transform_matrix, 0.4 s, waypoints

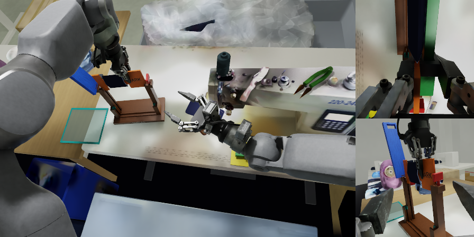R 515 145 248, 48 87 11, 88 -48 0, 77. L 630 315 224, 0 0 -100, 100 8 0, 25. Camera 154 -2 870, 44 18 -88, 8 -98 -16
right matrix: -0.049 0.877 0.478 0.515 -0.095 -0.480 0.872 0.145 0.994 -0.003 0.106 0.248; gripper: 0.077
left matrix: -0.083 0.997 0.003 0.630 0.997 0.083 0.004 0.315 0.004 0.003 -1.000 0.224; gripper: 0.025

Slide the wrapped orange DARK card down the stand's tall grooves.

right matrix: -0.048 0.877 0.478 0.515 -0.095 -0.481 0.872 0.145 0.994 -0.003 0.106 0.248
left matrix: -0.083 0.997 -0.002 0.629 0.997 0.083 0.005 0.315 0.005 -0.001 -1.000 0.212; gripper: 0.000
